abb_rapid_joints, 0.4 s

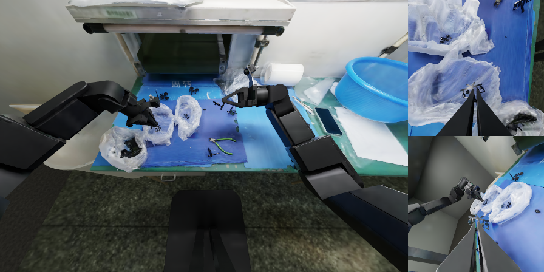R joints -27 24 25 -87 -105 23 71, 533 -59 177, -5 100 -8, 64 -4 -77, 3. L joints 41 -51 -47 92 65 -55 -70, 498 226 79, 3 -41 -91, -100 -9 1, 4. Torso joints 14. Base. Camera 219 23 469, 49 -1 -87, -1 -100 0
T_ROB_R: MoveAbsJ [-27.4,23.7,24.6,-87.2,-104.9,22.9,71.1], vmax, fine, tool0;
T_ROB_R: g_MoveTo 3.5;
T_ROB_L: MoveAbsJ [40.6,-50.7,-46.6,92.3,65.3,-55.3,-70.2], vmax, fine, tool0;
T_ROB_L: g_MoveTo 3.6;
Set_torso [13.6];
Set_base [0.0,0.0,0.0];

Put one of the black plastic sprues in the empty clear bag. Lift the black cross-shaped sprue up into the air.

T_ROB_R: MoveAbsJ [-27.5,23.7,24.9,-87.2,-104.9,23.0,70.7], vmax, fine, tool0;
T_ROB_R: g_MoveTo 0.0;
T_ROB_L: MoveAbsJ [40.9,-50.7,-46.6,92.3,65.1,-55.3,-70.2], vmax, fine, tool0;
T_ROB_L: g_MoveTo 0.0;
